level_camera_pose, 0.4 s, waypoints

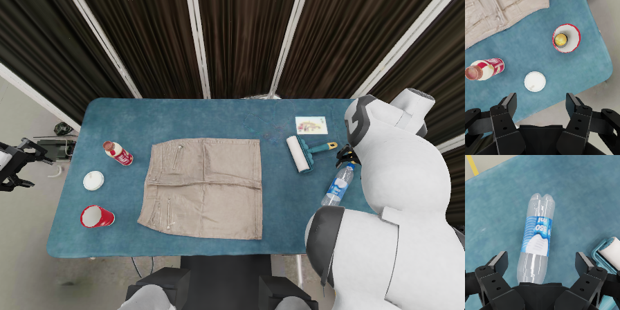R 452 749 215, -15 91 -38, -88 6 48, 85. L -537 574 160, 0 100 0, -47 0 -88, 62. Camera 884, 1 94 35, 100 -2 0
R613687304485591462412506548085 L366643290500600500453500412062

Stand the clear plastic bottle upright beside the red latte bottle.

R614691301474589463418500557085 L365643291500600500451500413062
